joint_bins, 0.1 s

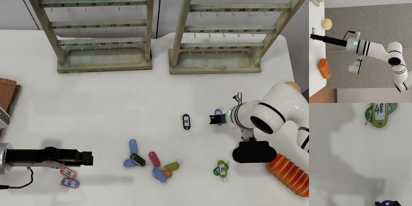R joints 45 85 -139 -75 58 60 227, 407 -227 55, 25 3 -97, -2 100 3, 21. L joints -13 -84 110 64 -144 -88 21, 254 105 308, 0 -100 -9, 1 -9 100, 36. Camera 151 3 866, 36 -5 -93, -2 -100 4

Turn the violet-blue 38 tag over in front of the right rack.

126 131 127 136 129 123 122 64 128 128 128 127 128 128 128 149
